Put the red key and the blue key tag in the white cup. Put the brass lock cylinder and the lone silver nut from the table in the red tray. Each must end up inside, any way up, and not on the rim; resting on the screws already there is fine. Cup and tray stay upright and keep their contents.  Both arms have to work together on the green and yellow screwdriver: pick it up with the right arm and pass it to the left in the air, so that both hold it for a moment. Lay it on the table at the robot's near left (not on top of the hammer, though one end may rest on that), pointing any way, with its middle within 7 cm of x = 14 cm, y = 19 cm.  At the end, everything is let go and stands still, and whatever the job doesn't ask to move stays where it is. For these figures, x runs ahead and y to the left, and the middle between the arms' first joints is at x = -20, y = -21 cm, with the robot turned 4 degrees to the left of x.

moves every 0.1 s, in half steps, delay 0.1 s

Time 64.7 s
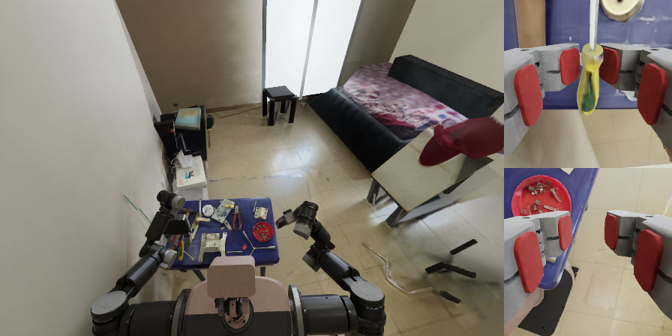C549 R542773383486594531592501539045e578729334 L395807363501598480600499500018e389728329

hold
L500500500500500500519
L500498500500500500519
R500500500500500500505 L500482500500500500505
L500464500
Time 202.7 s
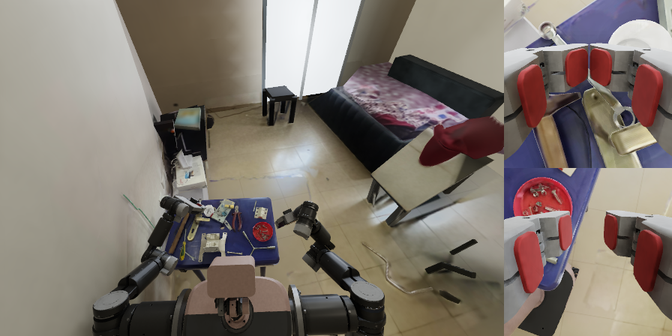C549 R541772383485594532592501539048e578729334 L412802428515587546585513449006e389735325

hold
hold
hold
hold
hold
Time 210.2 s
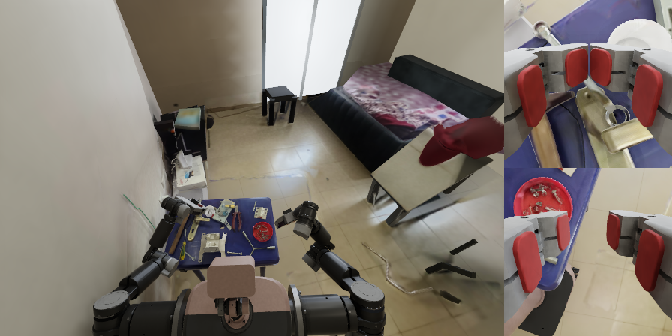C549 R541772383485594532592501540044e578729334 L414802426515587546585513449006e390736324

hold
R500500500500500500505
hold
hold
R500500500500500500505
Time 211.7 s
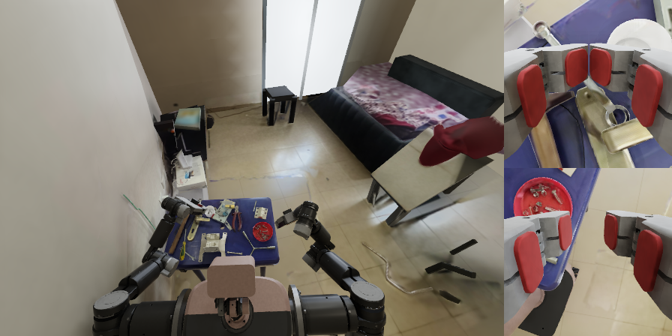C549 R541772383485594532592501540048e578729334 L414802426515587546585513449006e390736324

hold
hold
R500500500500500500505
hold
hold
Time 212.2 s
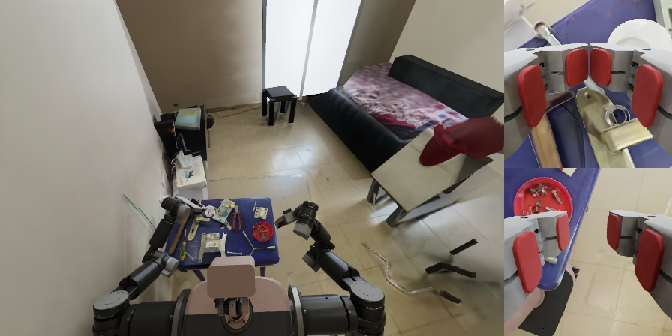C549 R541772383485594532592501540044e578729334 L414802426515587546585513449006e390736324

hold
hold
hold
hold
R500500500500500500505
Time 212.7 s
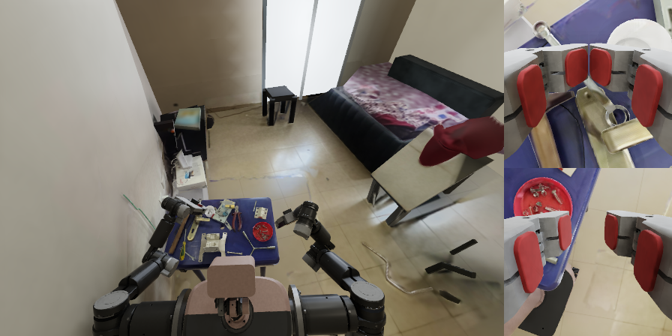C549 R541772383485594532592501540049e578729334 L414802426515587546585513449006e390736324

hold
hold
hold
hold
hold
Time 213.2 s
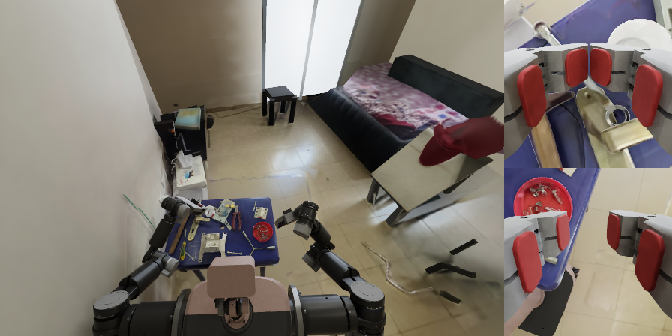C549 R541772383485594532592501539044e578729334 L414802426515587546585513449006e390736325

hold
L492494507500500500517
L483488513500500500517
L485466511500500500506
R500500500500500500505 L491446505
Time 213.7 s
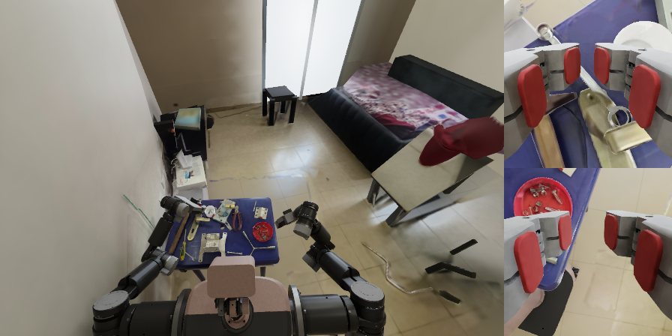C549 R541772383485594532592501539046e578729334 L413800427515588545585512449019e389734325

L504444501
L513450496501498498500
L537476485501494489500
L561500475502492485505
L572514470500494485500
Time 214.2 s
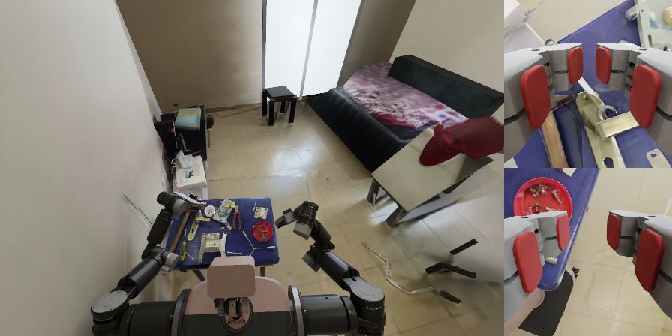C549 R541772383485594532592501539047e578729334 L419791424519586547587507452022e392733326

L574512469502494485500
R500500500500500500506 L556510477500494487500
L538510482500496492500
L519504492
L506502498
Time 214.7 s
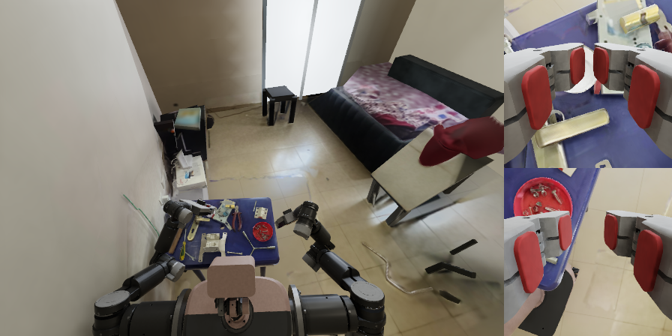C549 R541772383485594532592501539048e578729334 L432793419525584548590499456017e397740322

L498500501500500500505
hold
hold
L500498500500500500505
hold
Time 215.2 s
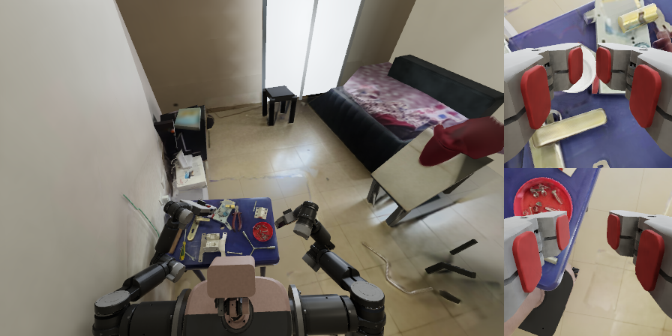C549 R541772383485594532592501539046e578729334 L432793419524584548590499456022e398741321

hold
R500500500500500500505
hold
hold
hold
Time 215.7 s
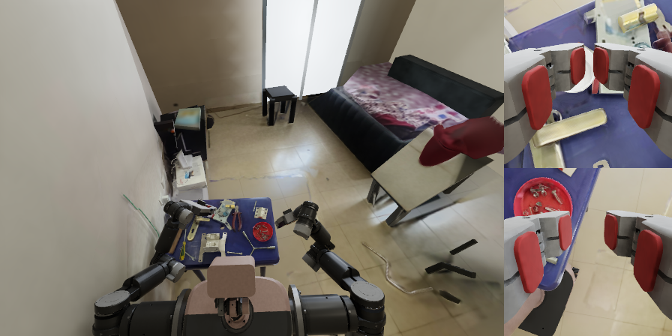C549 R541772383485594532592501539046e578729334 L432793419524584548590499456017e398740322

L498500501500500500505
hold
hold
R500500500500500500505
hold
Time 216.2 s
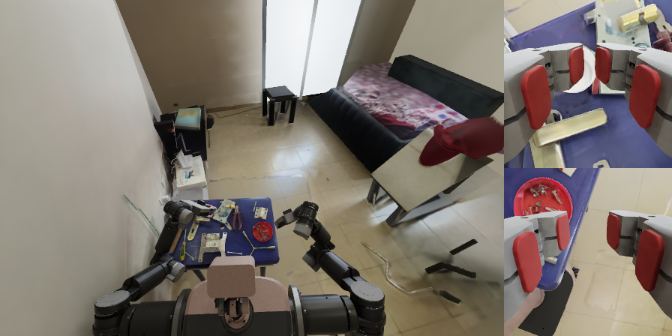C549 R541772383485594532592501539048e578729334 L432793419524584548590499456022e398740322

hold
R502500499500500500505
hold
hold
hold
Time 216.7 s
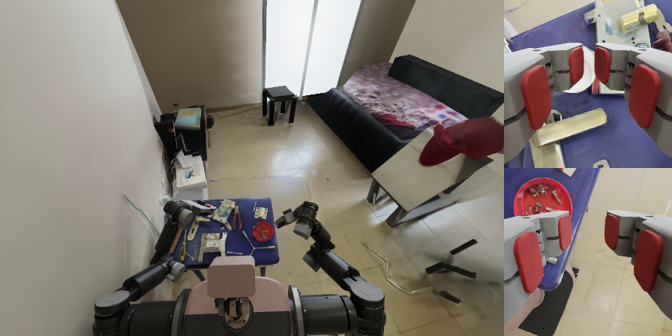C549 R541772383485594532592501539045e578729334 L432793419524584548590499456016e398740322

L500500500500500500505
hold
hold
R500500500500500500506 L502500499500500500505
hold
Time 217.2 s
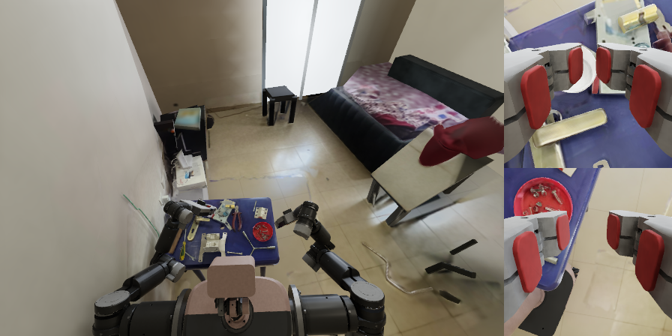C549 R541772383485594532592501540048e578729334 L432793419524584548590499456022e398740322

hold
R500502500500500500505
hold
hold
hold
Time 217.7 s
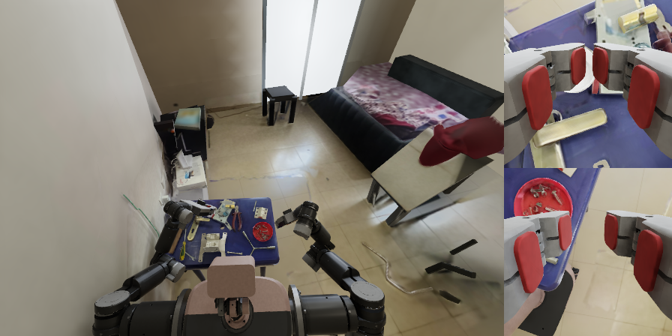C549 R541772383485594532592501539045e578729334 L432793419524584548590499456018e398740322

hold
hold
hold
R500500500500500500505 L500500500500500500505
hold
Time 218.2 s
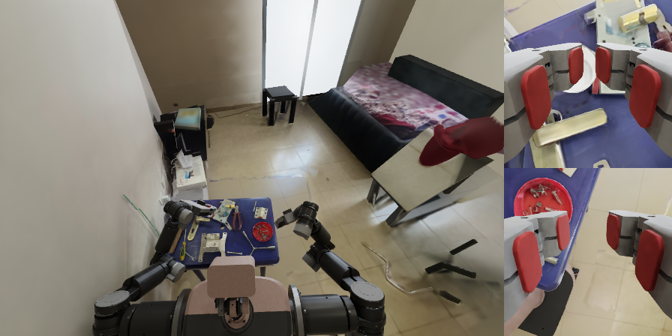C549 R541772383485594532592501540048e578729334 L432793419524584548590499456022e398740322

hold
hold
hold
hold
hold
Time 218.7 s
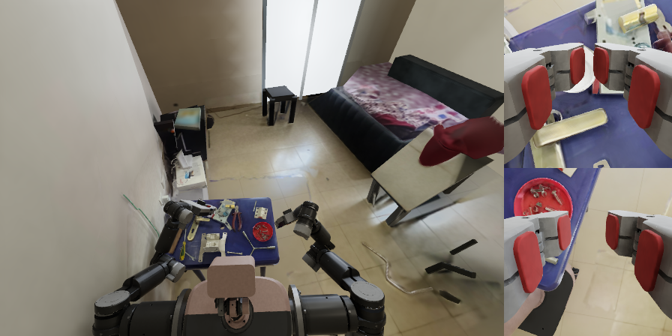C549 R541772383485594532592501540044e578729334 L432793419524584548590499456019e398740322

R500500500500500500505
hold
hold
hold
hold
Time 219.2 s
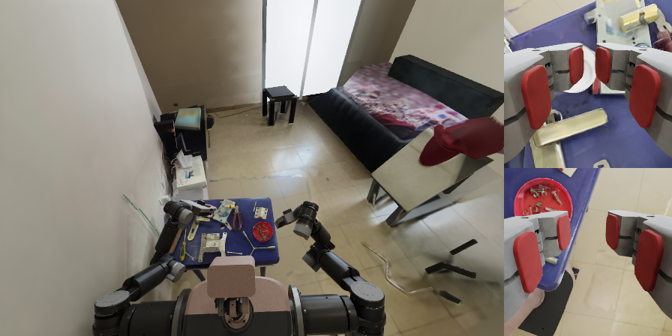C549 R541772383485594532592501539048e578729334 L431793419524584548590499456023e398740322

hold
hold
hold
hold
hold
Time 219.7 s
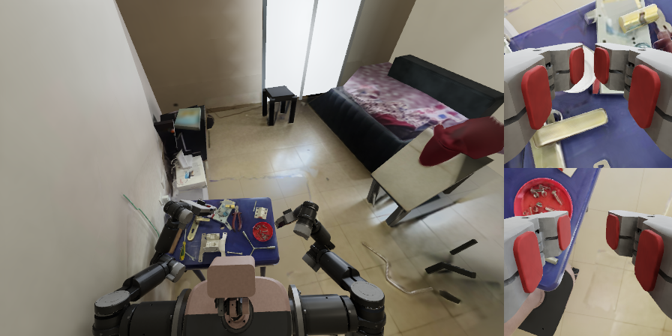C549 R541772383485594532592501539042e578729334 L431793419524584548590499456017e398740322

R500500500500500500506 L500500500500500500505
hold
hold
L500500500500500500505
hold
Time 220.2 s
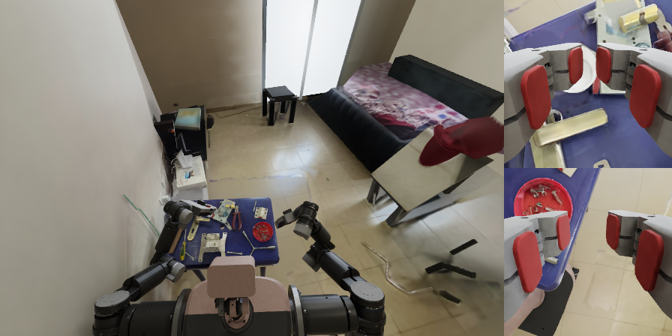C549 R541772383485594532592501539047e578729334 L431793419524584548590499456022e398740322

hold
hold
R500500500500500500505
hold
hold
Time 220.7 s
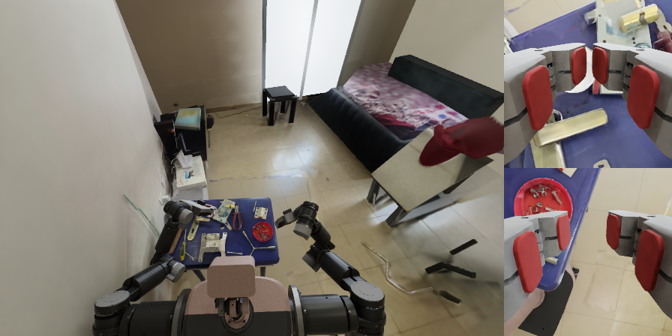C549 R541772383485594532592501539041e578729334 L431793419524584548590499456020e398740322

R500500500500500500506
hold
hold
L500502500500500500505
hold
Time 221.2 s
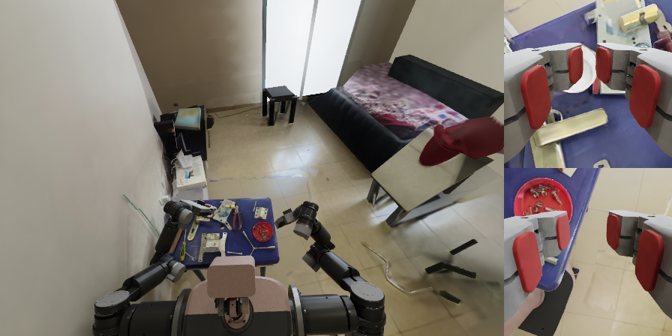C549 R541772383485594532592501539048e578729334 L431793419524584548590499456021e398740322

hold
hold
hold
hold
hold
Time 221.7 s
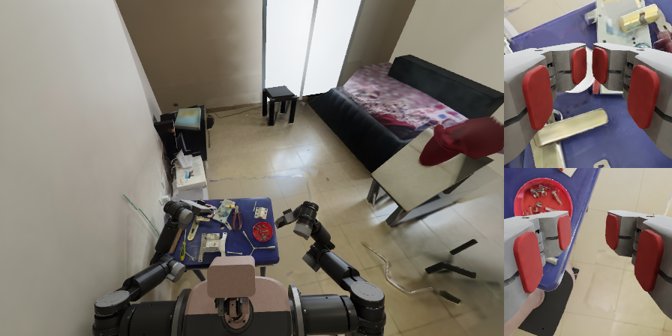C549 R541772383485594532592501539044e578729334 L431793419524584548590499456021e398740322

R500500500500500500505
hold
hold
R500500500500500500505 L500500500500500500505
hold
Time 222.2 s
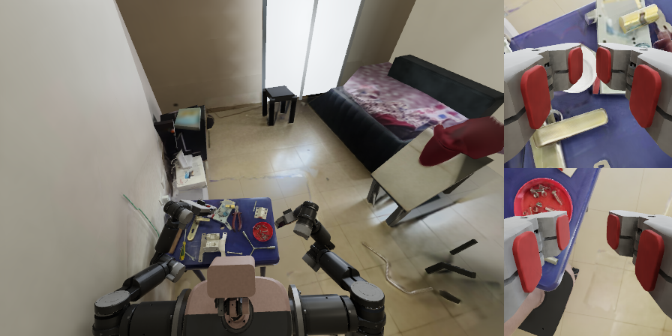C549 R541772383485594532592501539048e578729334 L431793419524584548590499456022e398740322

hold
hold
hold
hold
hold
